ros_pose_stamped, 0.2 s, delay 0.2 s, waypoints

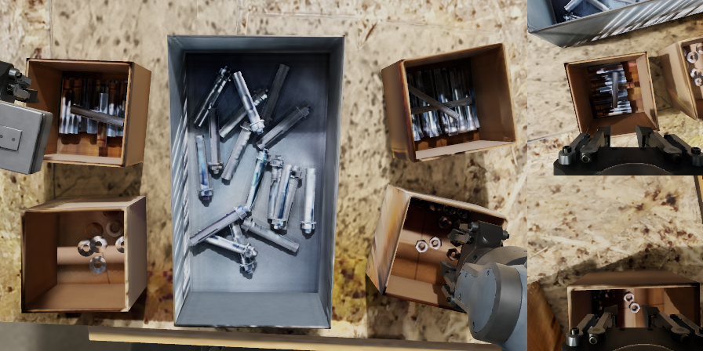R 252 -217 69, -1 0 -100, -97 26 1, 28. L 408 232 167, 0 0 -100, -97 25 0, 30. Camera 394 -1 836, -7 0 -100, -1 -100 0
right_pose: {position: {x: 0.2518, y: -0.2169, z: 0.0694}, orientation: {x: 0.609, y: -0.793, z: -0.002, w: 0.004}}
right_gripper: {position: 0.0282}
left_pose: {position: {x: 0.4076, y: 0.2320, z: 0.1667}, orientation: {x: -0.611, y: 0.792, z: -0.001, w: 0.001}}
left_gripper: {position: 0.0297}

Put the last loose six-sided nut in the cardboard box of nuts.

right_pose: {position: {x: 0.2626, y: -0.2165, z: 0.1588}, orientation: {x: 0.609, y: -0.793, z: 0.000, w: -0.001}}
right_gripper: {position: 0.0389}
left_pose: {position: {x: 0.4069, y: 0.2317, z: 0.1660}, orientation: {x: -0.609, y: 0.793, z: 0.001, w: 0.001}}
left_gripper: {position: 0.0302}
